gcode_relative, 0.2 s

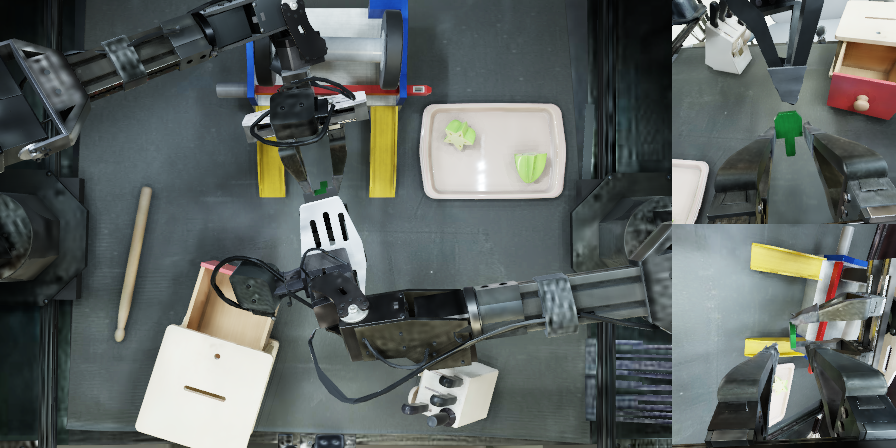R 34 6 179, 52 18 -83, 81 19 55, 23. L 68 9 148, -88 -20 -44, -17 98 -10, 25. Camera -1 1 854, 3 -1 -100, 1 -100 1

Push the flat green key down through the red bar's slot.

T1 G91 G1 X2.5 Y0.6 Z-3.3 A0.4 B0.1 C0.3 S22.1
T2 G91 G1 X0.0 Y0.0 Z0.0 A0.0 B0.0 C0.0 S13.7
